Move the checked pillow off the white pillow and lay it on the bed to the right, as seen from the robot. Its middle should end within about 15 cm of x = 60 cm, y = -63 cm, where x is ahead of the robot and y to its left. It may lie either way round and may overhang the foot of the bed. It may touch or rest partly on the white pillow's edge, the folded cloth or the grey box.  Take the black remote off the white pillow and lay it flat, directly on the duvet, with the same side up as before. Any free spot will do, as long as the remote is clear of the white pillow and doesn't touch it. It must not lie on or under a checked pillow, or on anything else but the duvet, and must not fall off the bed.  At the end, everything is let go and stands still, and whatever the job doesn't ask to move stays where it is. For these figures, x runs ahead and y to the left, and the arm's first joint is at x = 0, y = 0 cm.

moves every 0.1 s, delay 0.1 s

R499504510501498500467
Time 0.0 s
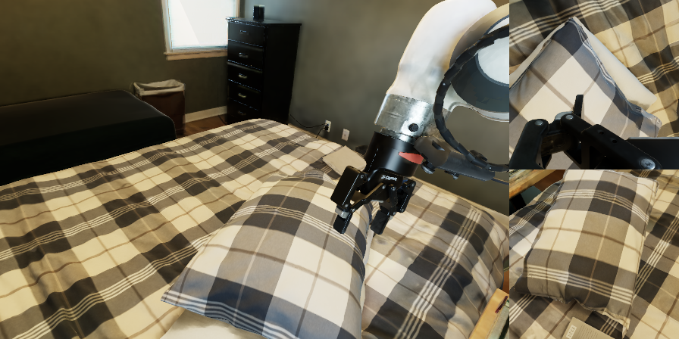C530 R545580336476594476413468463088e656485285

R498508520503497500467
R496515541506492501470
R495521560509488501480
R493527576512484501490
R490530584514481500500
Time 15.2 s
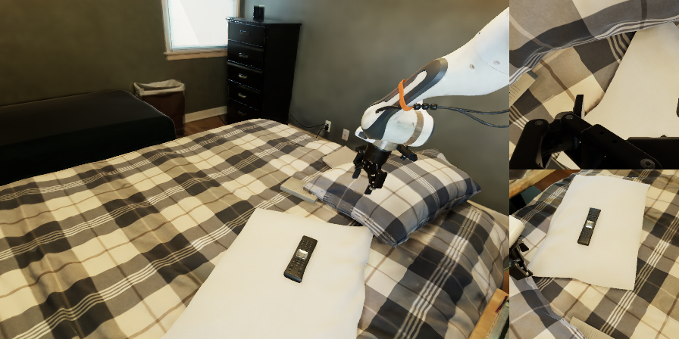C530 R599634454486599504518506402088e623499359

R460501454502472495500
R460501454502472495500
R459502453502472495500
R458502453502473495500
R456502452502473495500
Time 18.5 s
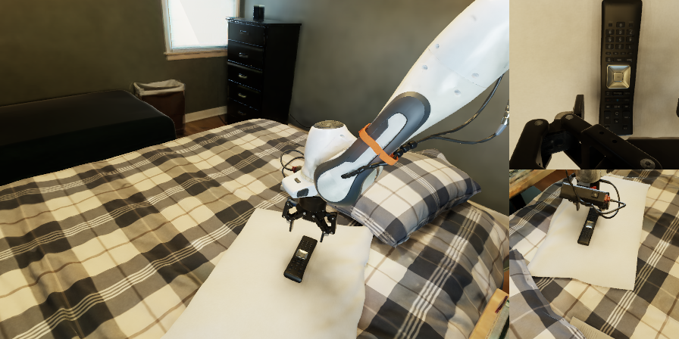C530 R545646402500600500591500458088e603497347

R500551496
R499552497
R498542500
R497532502
R497522503
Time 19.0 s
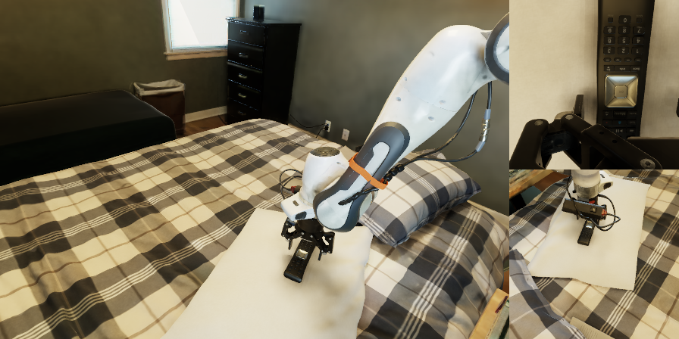C530 R546662400501600500591499458088e598505354

R497517503
R497510502
R498505502
R498502501
hold
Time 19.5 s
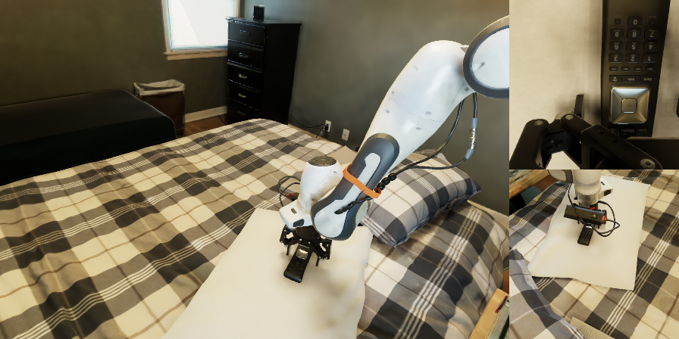C530 R545668400501600499591499458088e595510357

R499499501500501501460
R499499500500501500460
R500499500500501500460
R500499500500501500460
R501500499500500500460
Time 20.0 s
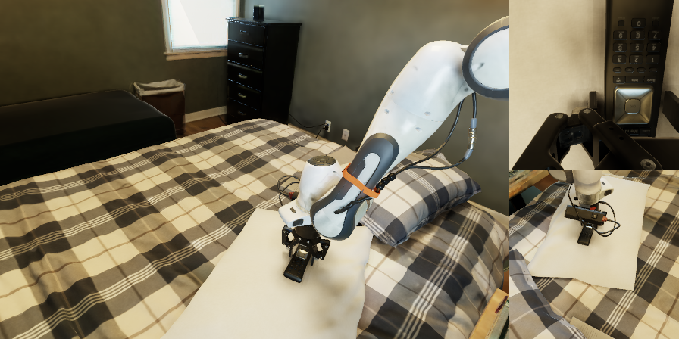C530 R544668401500600500591500458065e595510357

R505501497499500499460
R507478495499500499460
R506455495499500499460
R506455495499500499460
R504459497
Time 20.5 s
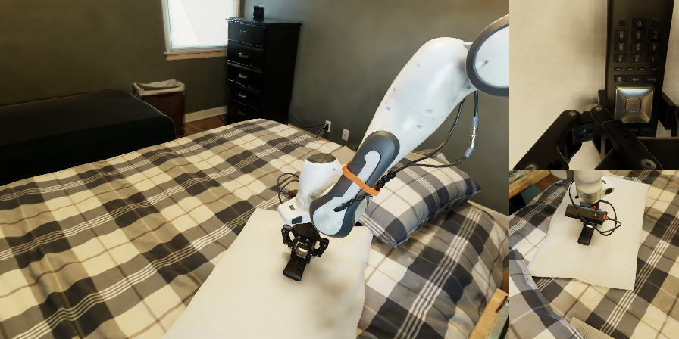C530 R544666401500600500590500457049e595509357

R503470496
R503481495
R502488494
R501489495
R500489497
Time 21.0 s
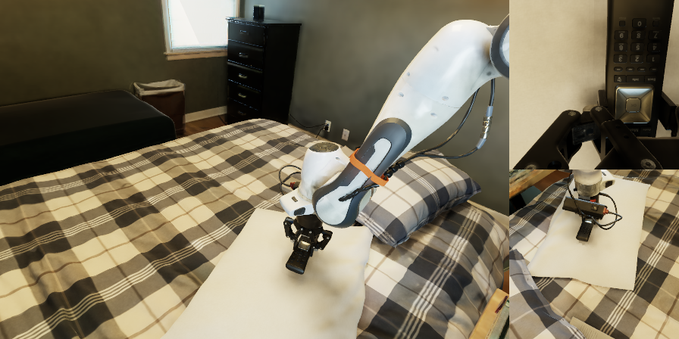C530 R545658401501600501590499457049e599504353

R500490499
R500493500
R500497500
hold
R499503500
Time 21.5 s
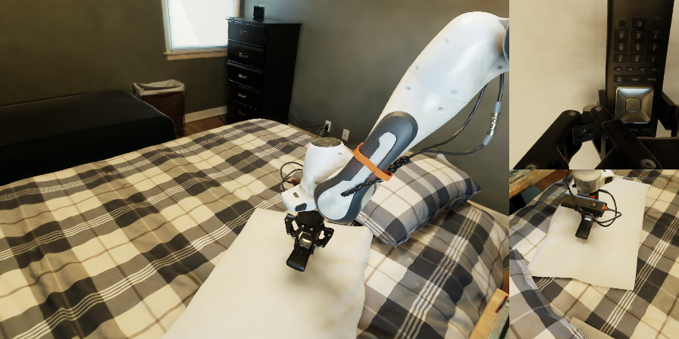C530 R545655400500600500590500456049e600501352

R499503501
R499503501
R499503501
R499503501
R499503501
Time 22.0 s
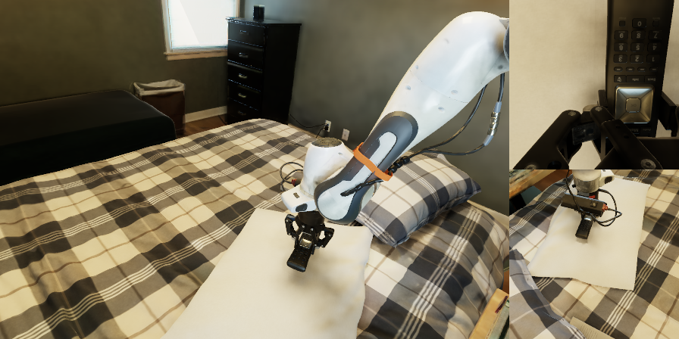C530 R545655400500600500590500457049e600502352

R499503501
R499503501
R489502504
R479501506
R460500511501500502490
R444499514501500503490
R429499516502501504490
R421500518502501504490
